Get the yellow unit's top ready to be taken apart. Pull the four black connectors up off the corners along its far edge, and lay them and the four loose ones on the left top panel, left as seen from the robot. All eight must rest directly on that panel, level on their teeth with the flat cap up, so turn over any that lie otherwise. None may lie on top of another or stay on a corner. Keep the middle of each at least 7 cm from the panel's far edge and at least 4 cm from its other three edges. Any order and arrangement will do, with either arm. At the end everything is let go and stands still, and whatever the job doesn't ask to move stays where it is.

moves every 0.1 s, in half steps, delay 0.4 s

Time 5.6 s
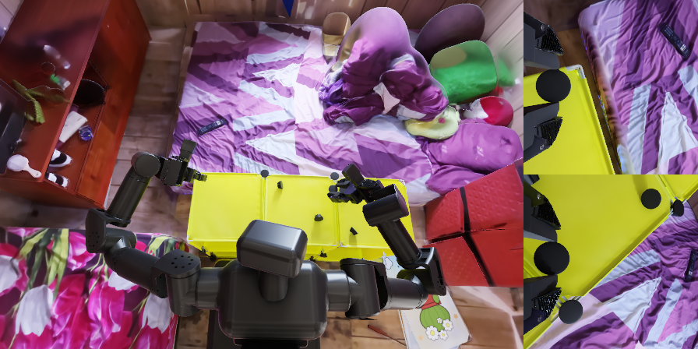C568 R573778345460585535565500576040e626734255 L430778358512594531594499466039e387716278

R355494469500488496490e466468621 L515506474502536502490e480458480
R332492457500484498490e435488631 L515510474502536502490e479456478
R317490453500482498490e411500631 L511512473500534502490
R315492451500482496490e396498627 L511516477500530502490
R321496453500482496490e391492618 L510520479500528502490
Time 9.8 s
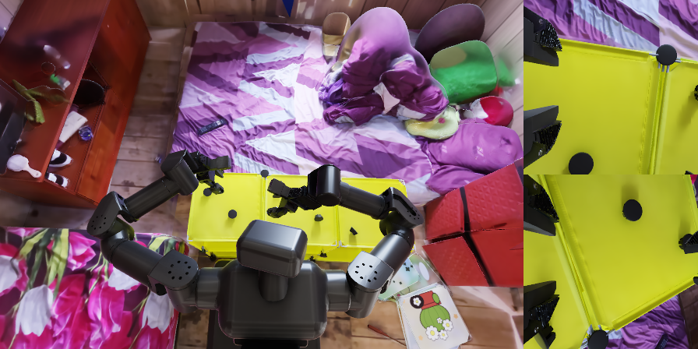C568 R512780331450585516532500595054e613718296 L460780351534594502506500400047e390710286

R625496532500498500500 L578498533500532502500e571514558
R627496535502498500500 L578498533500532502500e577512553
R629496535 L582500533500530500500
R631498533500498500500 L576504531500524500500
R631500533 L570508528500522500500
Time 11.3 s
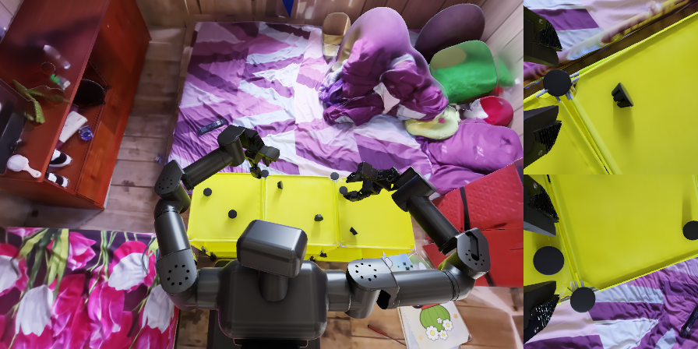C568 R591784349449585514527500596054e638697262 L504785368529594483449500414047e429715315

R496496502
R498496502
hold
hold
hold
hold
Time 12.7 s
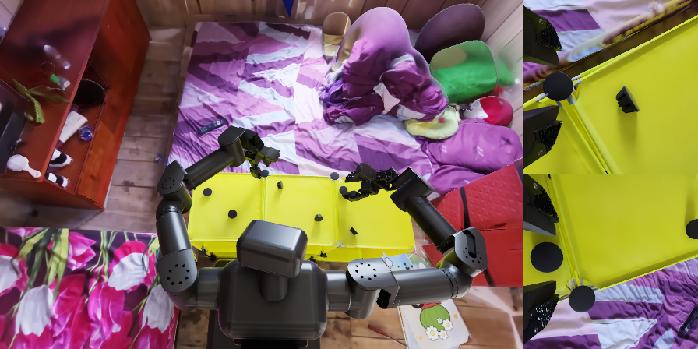C568 R591788350449585515526499597054e638699263 L504790369529594483449501414047e430717315

R502504500
R502504498
R502504498
R502504498
hold
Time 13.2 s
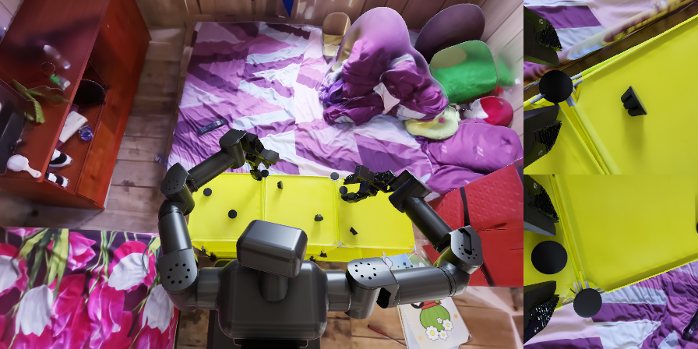C568 R591792350449585514526500597054e637701264 L504795369529594483449500414047e432719314

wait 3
R500500500500500500460 L502500500500502500460
R500498500500500500460 L502498500500502500460
R500498500500500500460 L500498500500500500460
R500498500500500500462 L500498500500500500461
R500484500500500500462 L500490500500500500461
R500470500500500500462 L500484500500500500461
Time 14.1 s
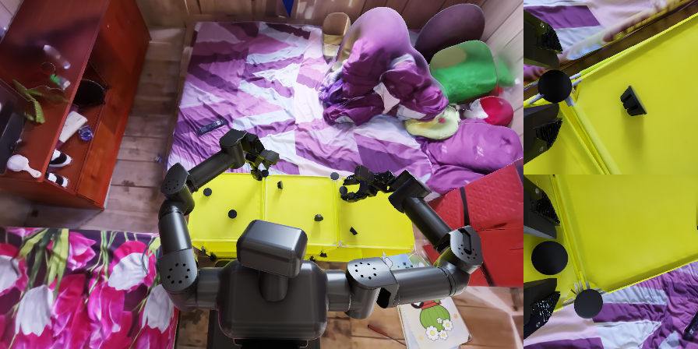C568 R591793350449585514526500596043e637701264 L504795369529594483449500414041e432719314

R482440502500498502490 L500466500
R464418502500496502490 L500450500
R418432502502494500490 L491432491500496498490
R383456500504492500490 L480426484500492498490
R356478491502490502490 L448440468500488500490
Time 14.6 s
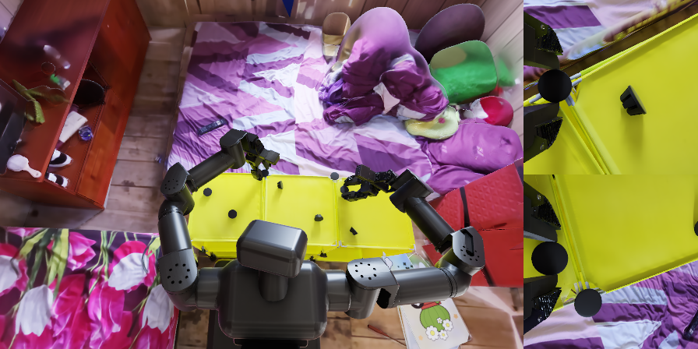C568 R591789349449585514527501596039e637700264 L504794369529594483449500414040e431718314

R360488492500492502490 L430456452500486500490
R358494491500490502490 L414480440500484500490
R360494494502490500490e460554571 L414492436500484500490
R360494492502490500490e449560577 L412500434500482500490
R358494491500490502490 L414500434500480500490
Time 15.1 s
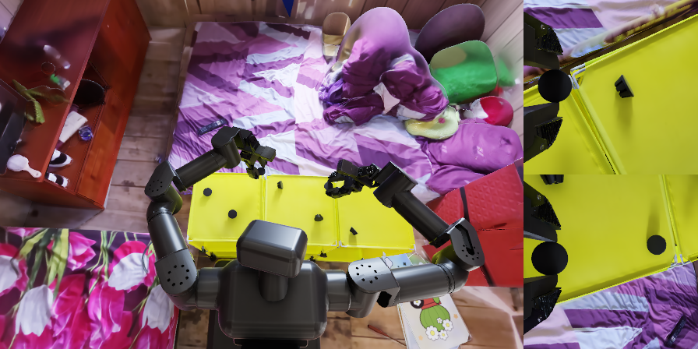C568 R567778349449585512523500597039e635700269 L497780364530594485455500411040e420714311

R362496492500490502490 L411500432500480500490
R362494494500490502490 L412498434500480500490
R364496494500492500490 L412498434498480500490
R364498494500492500490e393544569 L412500434498480500490
R364498494500492500490e386538562 L412500434500480500490
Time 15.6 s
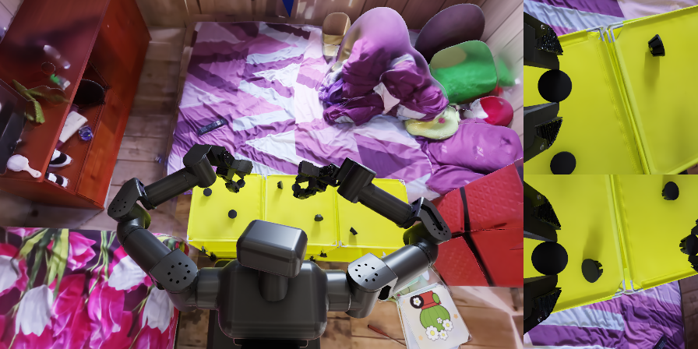C568 R532778347448585508515500599039e623713288 L476778348532594490470500405040e397711295

R366498494500492500490 L411500432500482500490
R367502496500492500490 L416516435498484500490
R369506495500494500490 L423530443498484500490
R393534497 L446548456498488500490
R415560496500496500490 L466558470498492500490
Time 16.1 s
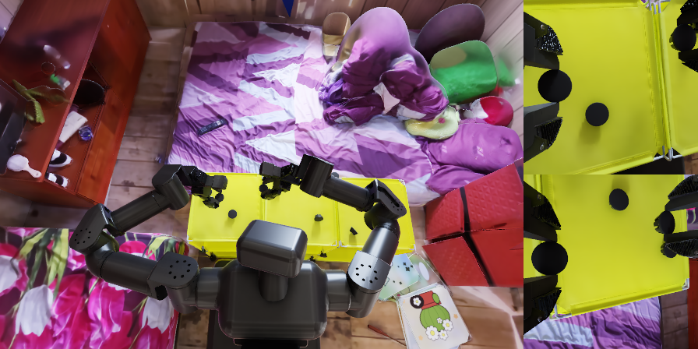C568 R497778345447585504507500600039e598723306 L454778331534594496487501401040e381703272

R455572497 L486550484
R481564496 L491536491498496502490
R498546500 L498524498
R498528496e500498500 L500520498
R498512498e500492504 L500510500
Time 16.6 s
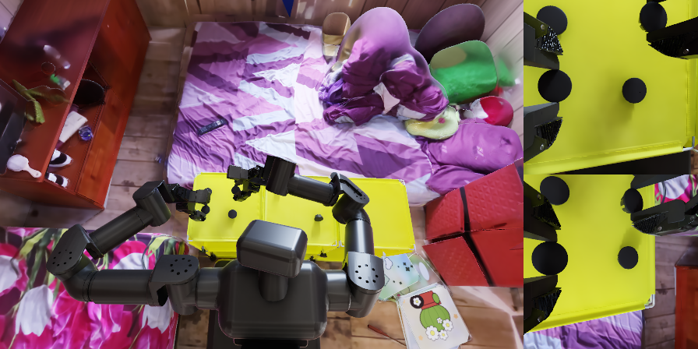C568 R469785344446584502502499600039e574727312 L441787321534594499497501400040e376695256

R503502506
R504502504
R502502504
R502502502
hold
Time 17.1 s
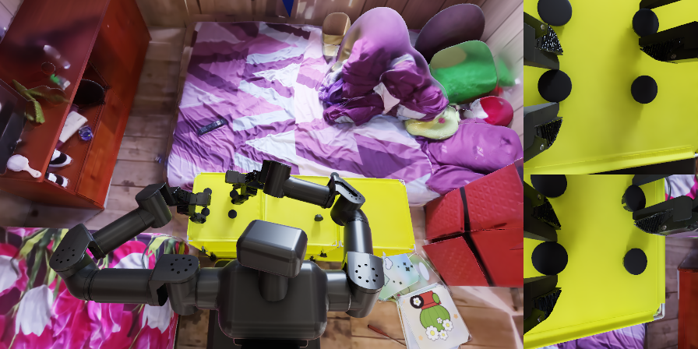C568 R467793343446584501502500600039e572729311 L440792321534594500498500400040e376697257

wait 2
R502502502500500498514 L500500500500500500515
R502500502500500498513 L500500500500500500515
R502486500498498500511 L500490500500500500513
R496466498500498502505 L500480500500500500508
R517438506 L506458503
R537420510 L513440507
R581436525 L545444521502498504500
